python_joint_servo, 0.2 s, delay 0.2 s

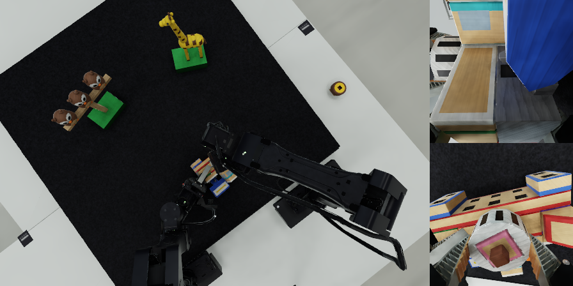R joints 32 98 68 -51 -13 41, 271 -61 113, 2 28 -96, -16 -95 -28, 57. L joints -27 116 19 81 38 105, 272 7 64, 38 -89 -24, -2 25 -97, 62. Camera 294 -49 833, 5 -3 -100, -57 -82 0
right.servo_j([0.560, 1.705, 1.191, -0.889, -0.223, 0.717])
right.gripper.move(0.057)
left.servo_j([-0.469, 2.031, 0.324, 1.416, 0.657, 1.838])
left.gripper.move(0.062)

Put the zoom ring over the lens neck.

right.servo_j([0.568, 1.705, 1.204, -0.905, -0.212, 0.713])
right.gripper.move(0.077)
left.gripper.move(0.041)
